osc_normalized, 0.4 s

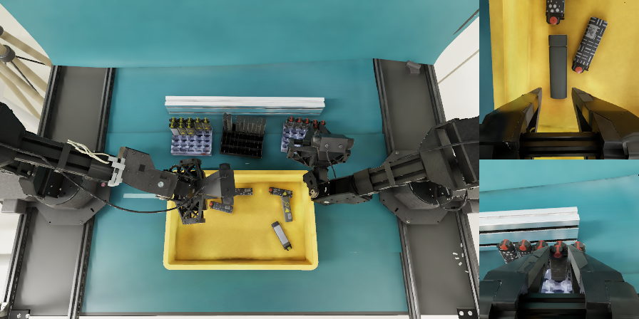R 150 -191 83, 95 -7 -30, -8 -100 -2, 19. L -24 112 50, 8 -23 -97, -99 -9 -6, 31. Camera -158 24 806, 29 -1 -96, 0 -100 1

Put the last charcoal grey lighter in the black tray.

[0.001, -0.001, 0.000, 0.000, 0.000, 0.000, 0.87, -0.002, -0.002, -0.094, 0.000, 0.000, 0.000, 0.07]
